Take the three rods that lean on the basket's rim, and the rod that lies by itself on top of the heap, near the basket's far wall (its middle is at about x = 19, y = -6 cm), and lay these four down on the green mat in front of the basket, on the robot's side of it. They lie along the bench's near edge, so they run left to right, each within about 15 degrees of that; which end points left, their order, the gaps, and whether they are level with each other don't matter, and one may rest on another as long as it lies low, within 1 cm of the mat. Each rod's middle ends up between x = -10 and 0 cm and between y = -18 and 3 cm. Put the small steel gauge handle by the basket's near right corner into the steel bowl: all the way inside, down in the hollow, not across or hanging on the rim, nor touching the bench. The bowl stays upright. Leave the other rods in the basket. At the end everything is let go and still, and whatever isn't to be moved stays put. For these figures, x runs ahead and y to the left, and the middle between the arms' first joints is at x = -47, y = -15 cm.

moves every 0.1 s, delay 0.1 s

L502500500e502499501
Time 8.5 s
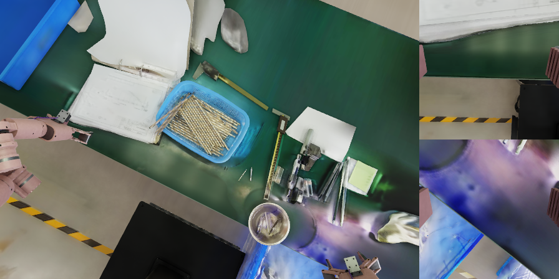C577 R598731216514595528594478527081e606702159 L398733312511596525590501457082e358706279

L512502500498502499500e507499502
L522503502497504499500e513496505
L531503503496504500500e519494507
L538503503495505500500e525491509
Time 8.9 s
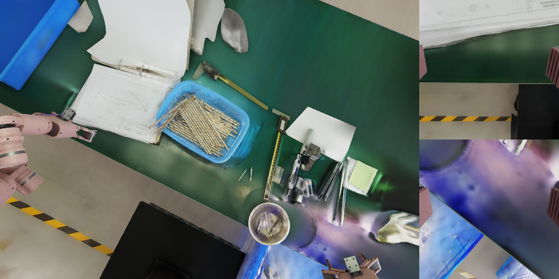C577 R598731216514595528594478527081e606702159 L402734313510597522589501455082e361705280

L544502503495507500500e528488510
L547501502495508500500e530485510
L549499501495508501500e533482510
L549498501495507501500e535479509
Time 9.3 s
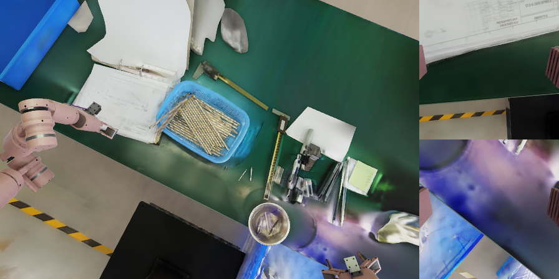C577 R598731216514595528594478527081e606702159 L420734315511598514585498447082e372699285

L548497501496507501500e534477508
L546495500497507502500e533475507
L542494499498507502500e532474505
L538493499498506502500e529475503
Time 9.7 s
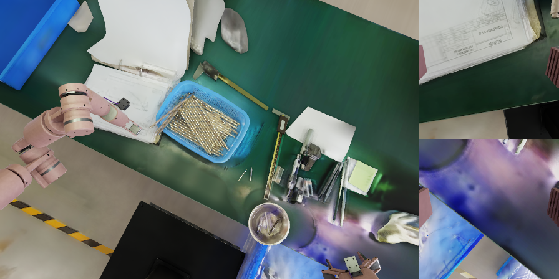C577 R598731216514595528594478527081e606702159 L436734317509599508580498440082e384690288

L533493499499505502500e527475502
L527493499500504502500e522478500
L521495499500504502500e518481499
L517496499500503501500e514486499
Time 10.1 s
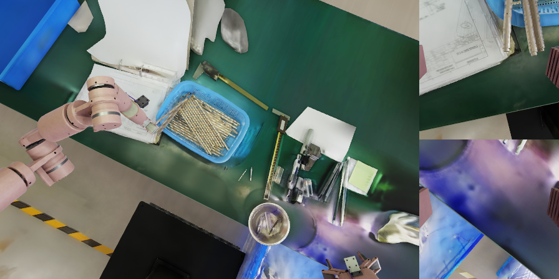C577 R598731216514595528594478527081e606702159 L450731317505600505575500434082e395680289

L511497498e509492499
L506499497e504497499
L504500497
L503501498
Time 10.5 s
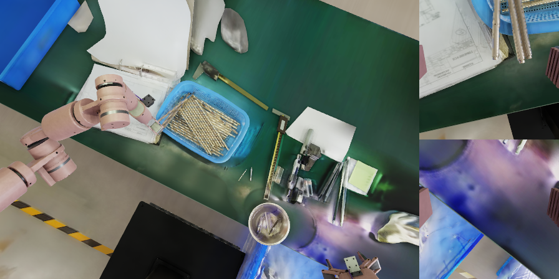C577 R598731216514595528594478527081e606702159 L452729318504600505574501433082e398676289

L503501498
L503501497
L504501497
L502500499
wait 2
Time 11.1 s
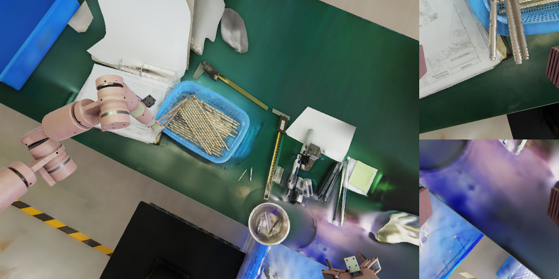C577 R598731216514595528594478527081e606702159 L453730317504600505574500433082e398676289

hold
L501503499500500500460
L501506499500500500460
L501508499500500500460
L501508499500500500464
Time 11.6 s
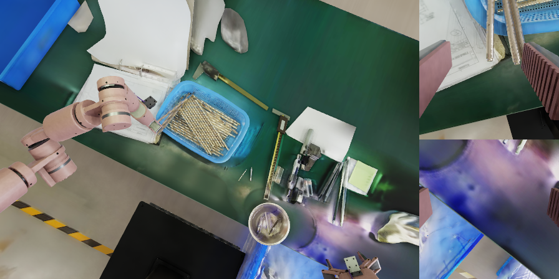C577 R598731216514595528594478527081e606702159 L454731317505600505574500432045e398677289

L501507500500501501479
L501507500500501501491
L501507499
L501507499
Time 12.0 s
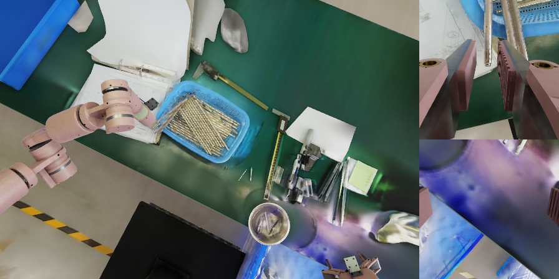C577 R598731216514595528594478527081e606702159 L454734317504600505573501432016e399678288

L501508500
L500509500
L500510500
L500511500
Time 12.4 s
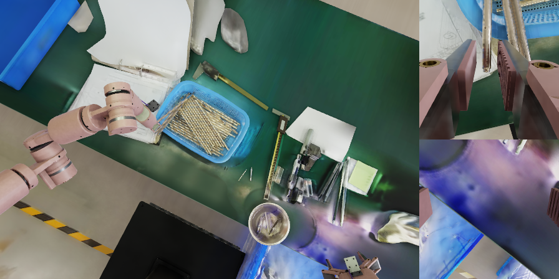C577 R598731216514595528594478527081e606702159 L454738317504600505573501432016e398680288

L500506500500500500484
L500501500500500500484
L500500500500500500493
L500500500500500500494
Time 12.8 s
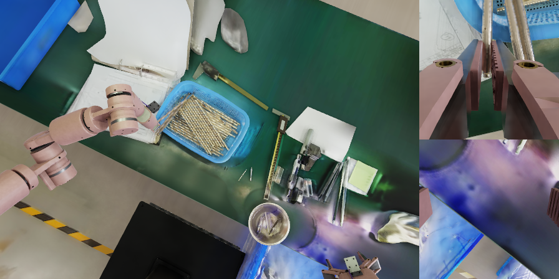C577 R598731216514595528594478527081e606702159 L454740317504600505573501432007e397682287

L500500500500500500494
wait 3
L499495499503500496494
L498490497507500493494
L495490496508500492494
L495490496508500492494
L495490497508500493494
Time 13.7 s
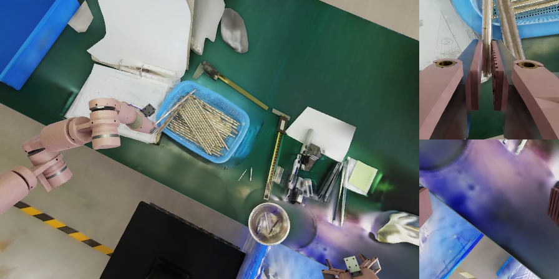C577 R598731216514595528594478527081e606702159 L454736315514598515573500432007e391689287

L496490496508500493494
L496489496508500492494
L496489496508500492494
L497495498505500496494
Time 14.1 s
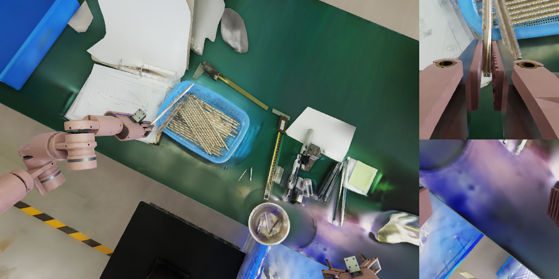C577 R598731216514595528594478527081e606702159 L453730314526593527573500432007e385695285

hold
hold
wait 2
L499501497500508500494
L499501494500516500494
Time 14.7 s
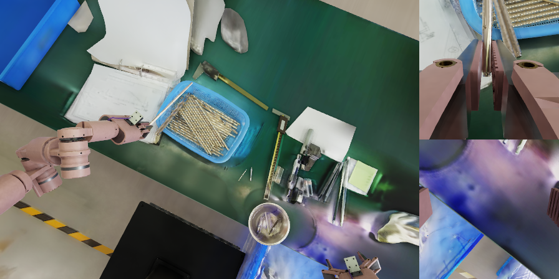C577 R598731216514595528594478527081e606702159 L452730313528592529571501430007e382697285

L498502494500517500494
L498502494500518500494
L497502494500518501494
L497501494500517501494
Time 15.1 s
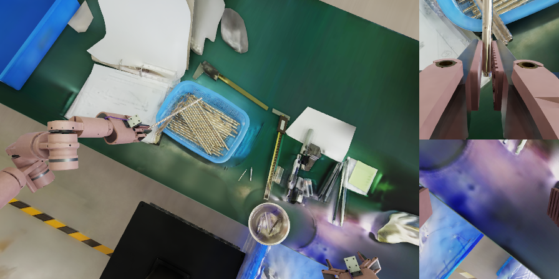C577 R598731216514595528594478527081e606702159 L452731310534592521550501413007e376697287

L498502494500517500494
L498502495500517500494
L497503494499517501494
L497503494499517501494
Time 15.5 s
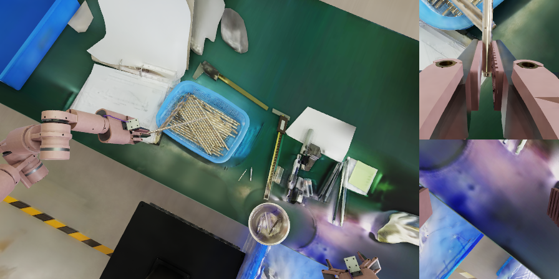C577 R598731216514595528594478527081e606702159 L451731308538592512527501404007e371695288

L498503495500518500494
L498504495500518500494
L497505494500517500494
L497505494500517500494
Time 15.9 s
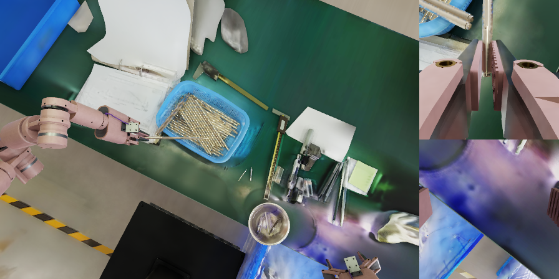C577 R598731216514595528594478527081e606702159 L450733304539592499496501400007e367692290

L498507494500517501494
L498508494500517501494
L498510495500515500494
L498511496500513500494
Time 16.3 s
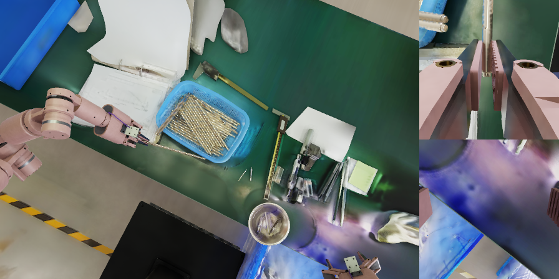C577 R598731216514595528594478527081e606702159 L449736302537592489470501405007e367691291

L499512496500509501494
L499513497500506501494
L499513499500504500494
L500513500
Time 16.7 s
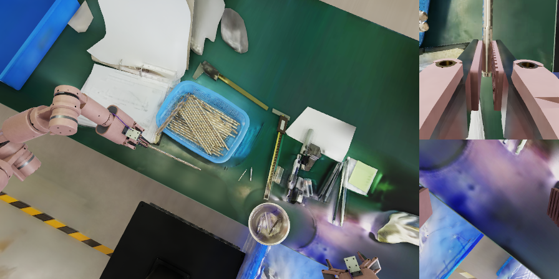C577 R598731216514595528594478527081e606702159 L449741301534593485458501409007e366691291

L500513499
L500514499
L499514500
L499513499
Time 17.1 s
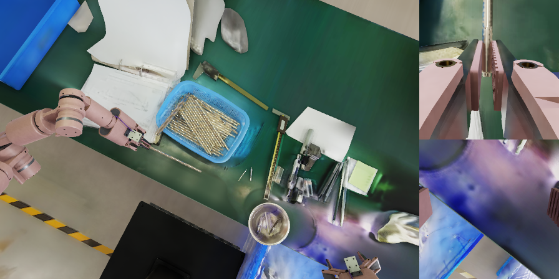C577 R598731216514595528594478527081e606702159 L449747301534593484457500410007e365693290

L500513499
L500513500
L500513500
L500513499
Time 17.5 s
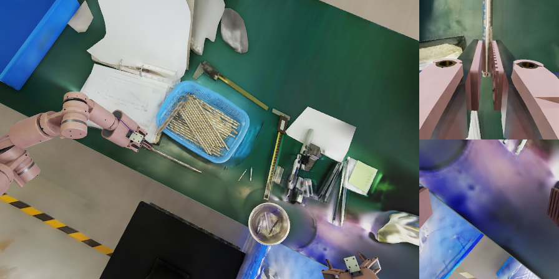C577 R598731216514595528594478527081e606702159 L449752301534593484457500409007e365696288

L499512499
L499511500
L500509500
L500507499
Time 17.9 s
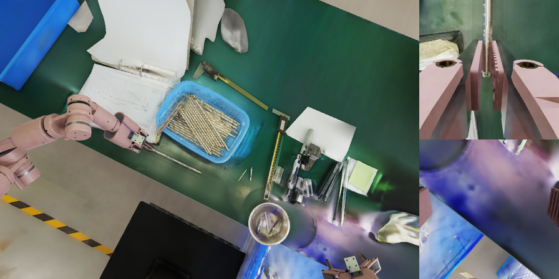C577 R598731216514595528594478527081e606702159 L449757301534593484457500409007e364697287

L500504499499500500514
L500501500500500500508
L500500500500500500506
hold
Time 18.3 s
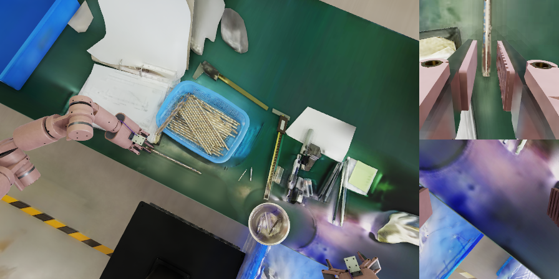C577 R598731216514595528594478527081e606702159 L449759300534593484457500410015e364698287

hold
hold
L500495500
L500490500500499500500
L500488501500495501513
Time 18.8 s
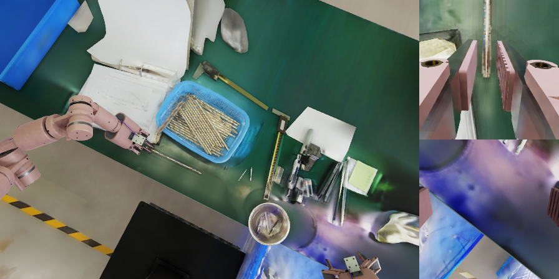C577 R598731216514595528594478527081e606702159 L449758300534593484458500409015e365698287

L501487502500492502513
L501487502499489503509
L502488502499485503500
L502488501499484503500
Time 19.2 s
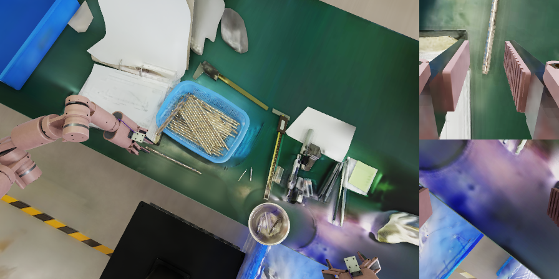C577 R598731216514595528594478527081e606702159 L449752301533594488472497404027e366697288

L502488501499485503500
L502488502499484503500
L502488502499484503500
L502487502500485503500
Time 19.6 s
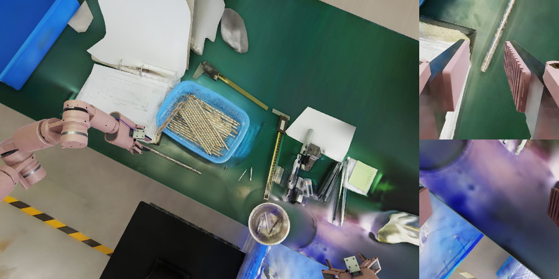C577 R598731216514595528594478527081e606702159 L449747302530595494498495400027e370696288

L502487501499484504500
L502488501499484504500
L503487502499485503500
L503487501499484503500
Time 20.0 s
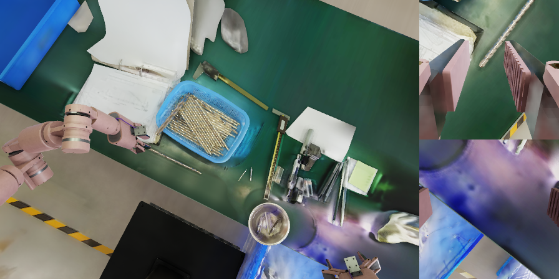C577 R598731216514595528594478527081e606702159 L450742302525597500523494403027e376695288

L502487501499484503500
L502488501499485503500
L503488502499484503500
L503487502499484504500
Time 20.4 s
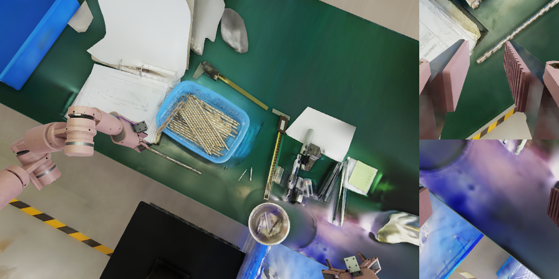C577 R598731216514595528594478527081e606702159 L450737303521598504543494410027e382693288

L502487502499484504500
L502492501500491501500
L501498500
hold
